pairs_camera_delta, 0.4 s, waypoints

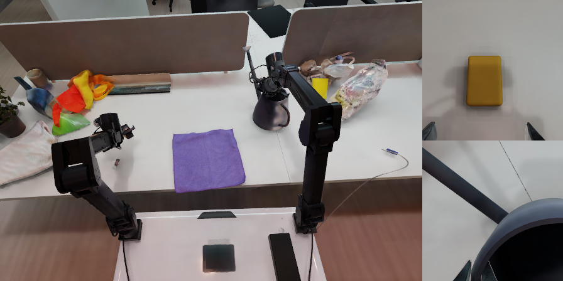R 235 -217 977, -3 2 100, 88 47 2, 9. L -416 -11 968, -38 -2 93, 80 -50 32, 65. Camera 847, -3 -57 -82

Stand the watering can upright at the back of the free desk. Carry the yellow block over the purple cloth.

R: position x=+0 y=+0 z=+0 rotation rx=+0.0 ry=-0.1 rz=+0.0 grip=-9 | L: position x=-16 y=+1 z=+45 rotation rx=+0.0 ry=+0.1 rz=+0.0 grip=+1
